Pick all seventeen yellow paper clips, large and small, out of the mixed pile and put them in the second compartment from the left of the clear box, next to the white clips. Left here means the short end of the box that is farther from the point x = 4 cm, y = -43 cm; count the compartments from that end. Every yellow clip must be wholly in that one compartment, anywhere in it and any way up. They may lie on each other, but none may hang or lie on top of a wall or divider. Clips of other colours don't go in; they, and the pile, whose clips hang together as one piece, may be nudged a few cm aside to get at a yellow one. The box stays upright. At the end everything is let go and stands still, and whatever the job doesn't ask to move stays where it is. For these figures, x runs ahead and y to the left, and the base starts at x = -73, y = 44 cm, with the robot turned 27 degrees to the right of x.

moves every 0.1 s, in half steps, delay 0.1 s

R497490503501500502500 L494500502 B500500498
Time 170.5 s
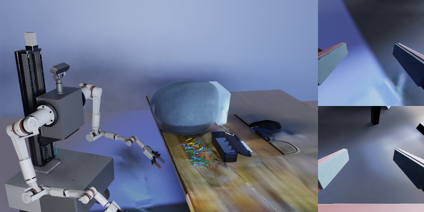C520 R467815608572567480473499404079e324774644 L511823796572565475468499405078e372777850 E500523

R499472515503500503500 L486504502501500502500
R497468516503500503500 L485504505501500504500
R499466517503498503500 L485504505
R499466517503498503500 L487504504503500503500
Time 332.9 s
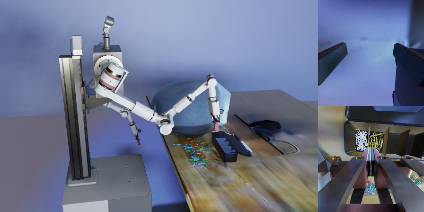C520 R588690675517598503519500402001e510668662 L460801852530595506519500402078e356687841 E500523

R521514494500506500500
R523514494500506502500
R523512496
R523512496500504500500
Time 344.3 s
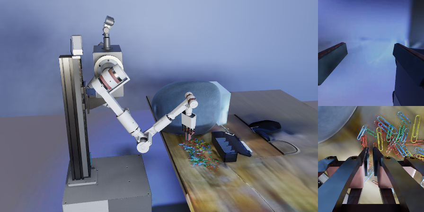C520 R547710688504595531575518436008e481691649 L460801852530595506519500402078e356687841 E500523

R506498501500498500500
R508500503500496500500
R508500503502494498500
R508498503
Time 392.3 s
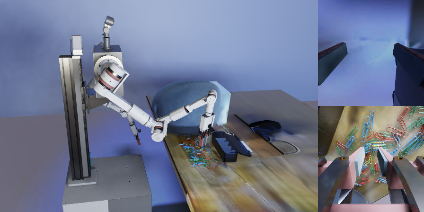C520 R566707663490599512428501430025e502675661 L460801852530595506519500402078e356687841 E500523

hold
R498504498502498500500
R496506499504498501500
R494506499502496502500
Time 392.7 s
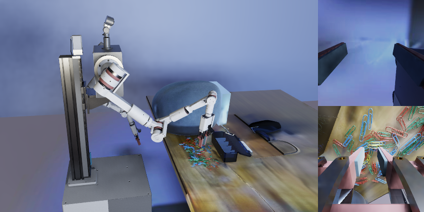C520 R565708663489598513430502428025e502676660 L460801852530595506519500402078e356687841 E500523

R494506497502496502500
R496506499
R498508500
R498508500500502498500
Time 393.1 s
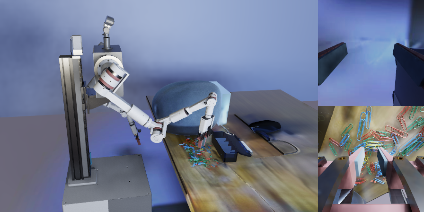C520 R564709662487598514431502427025e502676659 L460801852530595506519500402078e356687841 E500523

R498508502
R498504502
hold
hold
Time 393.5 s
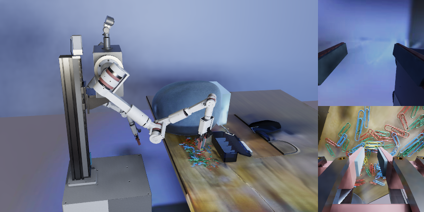C520 R563711662488598514431502427025e500677659 L460801852530595506519500402078e356687841 E500523

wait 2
R500504500500502498500
R500506500
R498508502500502498500
R500508502501504496500
R498506502
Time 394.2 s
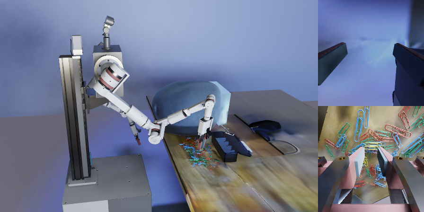C520 R563712663490598515430504429025e499678660 L460801852530595506519500402078e356687841 E500523

hold
hold
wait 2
R500500500502500500494
R500500500502500500494
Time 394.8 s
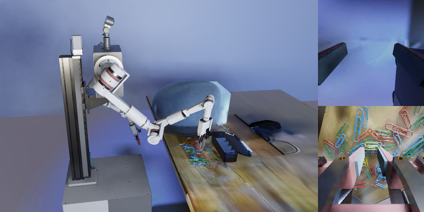C520 R563713663491598515430505429024e498679660 L460801852530595506519500402078e356687841 E500523

R500500500500500500488
R500500500500500500489
R500500500500500500490
R500500500500500500494
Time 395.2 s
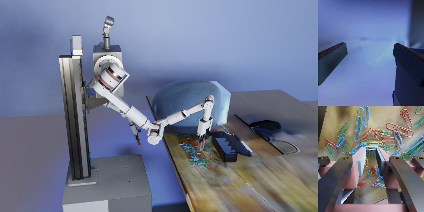C520 R563713663491598516430505429020e498679660 L460801852530595506519500402078e356687841 E500523

R500500500500500500494
R500480500500500500494
R500458500500500500504
R502472500
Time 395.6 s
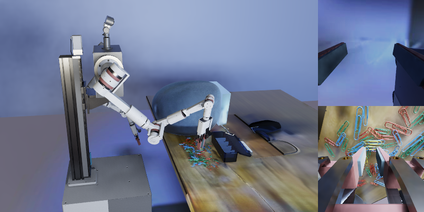C520 R562710663490598516430505429020e498679660 L460801852530595506519500402078e356687841 E500523

R504492499
hold
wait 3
R504502491500492500508
R508504479498486502500
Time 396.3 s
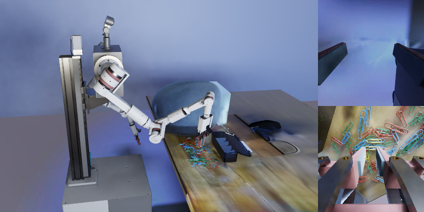C520 R563708663491598516430505429020e500677659 L460801852530595506519500402078e356687841 E500523

R511502474497486504500
R511502474498484502500
R510500479498488500500
R508502479498488502500
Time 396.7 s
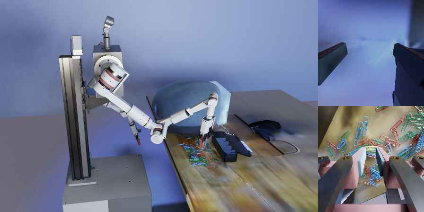C520 R565709658488598513438503421020e503676655 L460801852530595506519500402078e356687841 E500523

R511502476497484504500
R511502476498486502500
R510502477498488502500
R508502481500488502500
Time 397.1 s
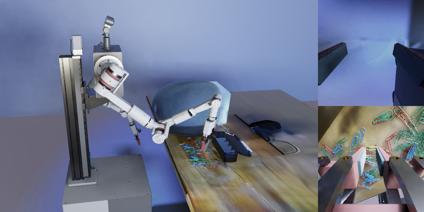C520 R567709653485598510447501415020e505674651 L460801852530595506519500402078e356687841 E500523

R507506485500490500500
R504512489
R501514492500496502500
R501512492500494502500
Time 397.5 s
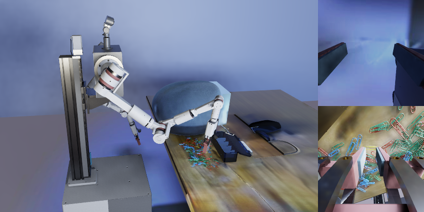C520 R568711650484598509453500412020e506674648 L460801852530595506519500402078e356687841 E500523

R503510492
R503504496
R500500500500500500514
R500498500500500500508
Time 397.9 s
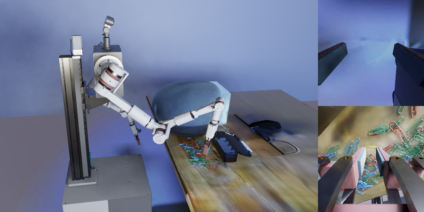C520 R569713649483598509455500411022e506674647 L460801852530595506519500402078e356687841 E500523

R500492500
R500486500
R502490500500482500500
R502496498500466500500
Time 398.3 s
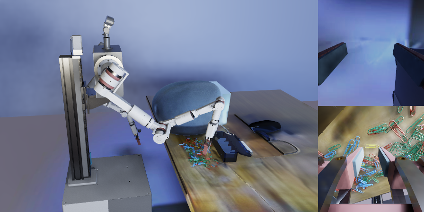C520 R568712649483598509455500411029e507674647 L460801852530595506519500402078e356687841 E500523

R501496496498464500495
R501496496498464500495
R502496498500464500495
R502496498500466500495
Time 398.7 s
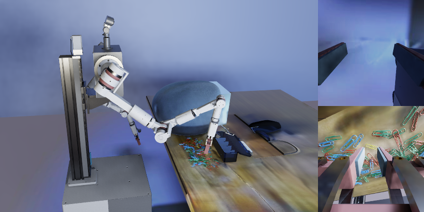C520 R569711648482598503484500401024e508673644 L460801852530595506519500402078e356687841 E500523

R501496496500466500495
R501496496500464500495
R502496498498464500495
R501496496498464500495
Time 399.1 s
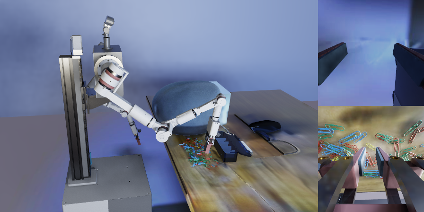C520 R569710648481598498512500401018e509672642 L460801852530595506519500402078e356687841 E500523

R501498496500464500495
R503498496500464500495
R502498498500464500495
R501500496500464500495
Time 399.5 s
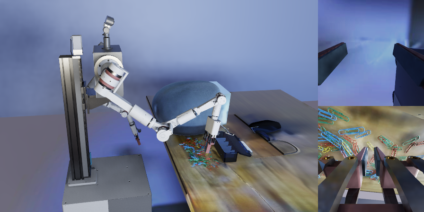C520 R569710647482598493540500408011e509672639 L460801852530595506519500402078e356687841 E500523

R501500496500464500500
R501500496498464500500
R501502496498466500500
R501502496500466500500
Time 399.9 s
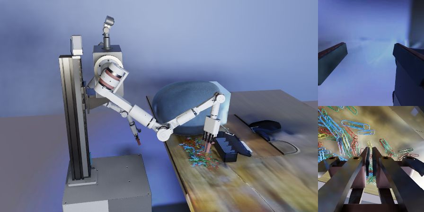C520 R570710647485598489562500421005e509672637 L460801852530595506519500402078e356687841 E500523

R501502496500464500500
R501502496500464500500
R500502498500464500500
R501502496500464500500
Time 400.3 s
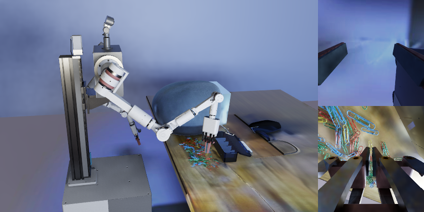C520 R570710646489598485583501444005e508673633 L460801852530595506519500402078e356687841 E500523

R500504498500480500500
R500506498
hold
hold
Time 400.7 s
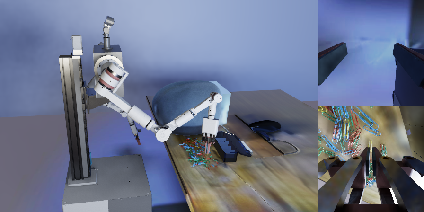C520 R570711646491598484590501456005e507673631 L460801852530595506519500402078e356687841 E500523

hold
hold
R500498502500504498496
R497498504501506496500
R498502502500502498507
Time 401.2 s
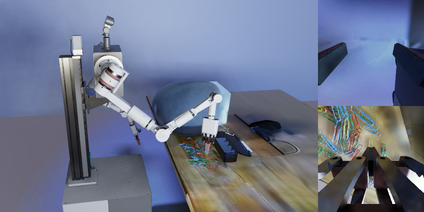C520 R570711646491598484589500455000e507673631 L460801852530595506519500402078e356687841 E500523

R498504500502502500507
R498504500502502500507
R500506500500500500505
R500508500
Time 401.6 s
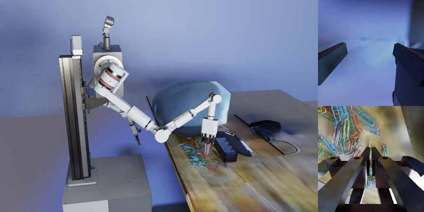C520 R570712646492598484589500454003e506674631 L460801852530595506519500402078e356687841 E500523

R500508502
hold
hold
hold
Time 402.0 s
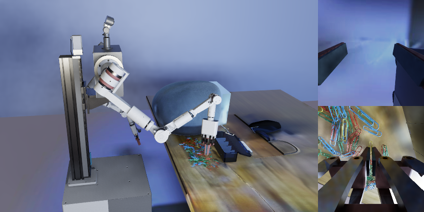C520 R570713646492598484589500454004e505675631 L460801852530595506519500402078e356687841 E500523

hold
hold
hold
R500500500500502500496
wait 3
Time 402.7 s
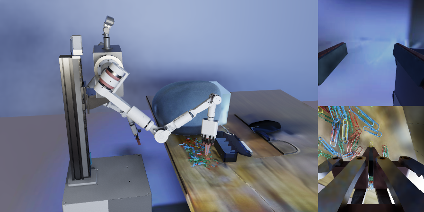C520 R570713646492598484588500453000e505674631 L460801852530595506519500402078e356687841 E500523

hold
R500478500
R500458500
R502472500
R502492500
hold
